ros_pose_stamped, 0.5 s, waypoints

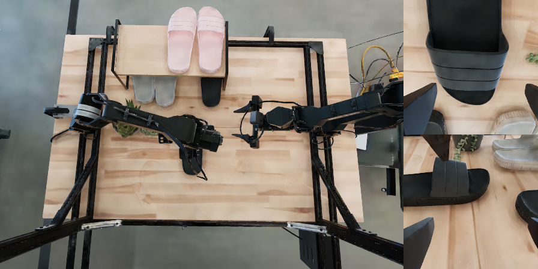R -1 -110 99, 7 89 -46, 100 -8 1, 79. L -41 69 100, 20 3 -98, -4 100 2, 79. Camera -204 16 978, 18 0 -98, 1 -100 1
right_pose: {position: {x: -0.0010, y: -0.1104, z: 0.0990}, orientation: {x: -0.627, y: -0.580, z: -0.384, w: 0.351}}
right_gripper: {position: 0.0794}
left_pose: {position: {x: -0.0409, y: 0.0692, z: 0.1001}, orientation: {x: -0.021, y: 0.995, z: 0.012, w: 0.101}}
left_gripper: {position: 0.0794}

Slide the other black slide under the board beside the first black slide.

right_pose: {position: {x: -0.0010, y: -0.1099, z: 0.0989}, orientation: {x: -0.626, y: -0.580, z: -0.385, w: 0.351}}
right_gripper: {position: 0.0798}
left_pose: {position: {x: -0.1693, y: 0.0499, z: 0.1005}, orientation: {x: -0.032, y: 0.993, z: -0.018, w: 0.114}}
left_gripper: {position: 0.0798}
